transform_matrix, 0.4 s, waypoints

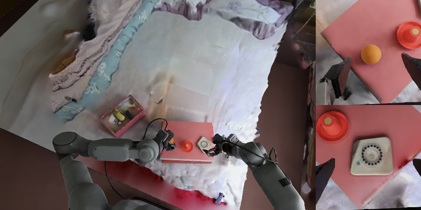R 493 -127 217, 20 46 -87, 92 -40 1, 100. L 426 83 236, 48 -18 -86, -35 -94 0, 69. Camera 120 29 1289, 41 17 -90, 38 -93 0
right matrix: 0.340 0.918 0.204 0.493 0.796 -0.396 0.458 -0.127 0.502 0.006 -0.865 0.217; gripper: 0.100
left matrix: 0.804 -0.350 0.481 0.426 -0.302 -0.937 -0.178 0.083 0.513 -0.002 -0.858 0.236; gripper: 0.069

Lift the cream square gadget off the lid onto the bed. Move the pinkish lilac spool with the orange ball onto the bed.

right matrix: 0.295 0.940 0.171 0.496 0.814 -0.341 0.470 -0.117 0.500 0.000 -0.866 0.177
left matrix: 0.810 -0.347 0.473 0.437 -0.302 -0.938 -0.171 0.085 0.503 -0.005 -0.864 0.186; gripper: 0.068
